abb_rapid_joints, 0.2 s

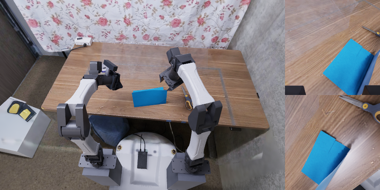R joints 17 107 113 -76 4 69, 373 -98 213, 34 4 -94, -73 -61 -30, 59. L joints 2 92 72 -27 40 25, 399 165 160, 53 -64 -56, -69 -71 15, 23. Camera -189 -11 918, 57 4 -82, 6 -100 -1
T_ROB_R: MoveAbsJ [17.4,106.6,112.8,-76.2,3.5,68.8], vmax, fine, tool0;
T_ROB_R: g_MoveTo 58.8;
T_ROB_L: MoveAbsJ [1.6,91.9,71.6,-27.2,40.5,25.3], vmax, fine, tool0;
T_ROB_L: g_MoveTo 23.2;

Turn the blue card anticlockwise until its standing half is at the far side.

T_ROB_R: MoveAbsJ [18.6,114.2,118.9,-84.1,-3.4,82.4], vmax, fine, tool0;
T_ROB_R: g_MoveTo 52.5;
T_ROB_L: MoveAbsJ [-1.4,101.0,74.1,-22.9,49.3,30.1], vmax, fine, tool0;
T_ROB_L: g_MoveTo 13.8;
